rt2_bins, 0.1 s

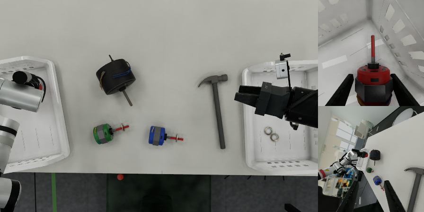R 346 -218 280, 22 90 -37, 37 -43 -83, 55. L 359 488 47, 13 39 -91, 95 -31 0, 81. Camera 303 -3 896, 1 1 -100, 2 -100 -1

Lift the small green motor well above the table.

0 128 128 128 128 128 128 94 129 128 143 128 127 128 0
